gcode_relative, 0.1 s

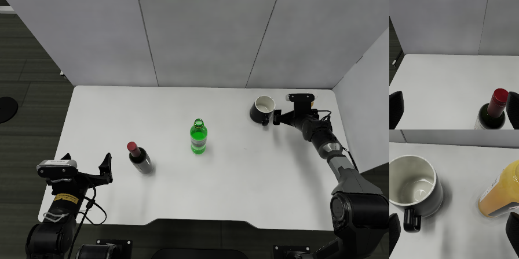R 499 -301 151, 66 3 -75, 6 -100 1, 100. L 238 318 334, 89 6 -46, 6 -100 -2, 100. Camera 56 21 942, 42 3 -91, 4 -100 -1

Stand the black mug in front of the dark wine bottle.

T1 G91 G1 X6.2 Y14.0 Z-5.8 A-0.4 B3.6 C1.7 S101.2
T2 G91 G1 X0.0 Y0.0 Z0.0 A0.0 B0.0 C0.0 S101.1
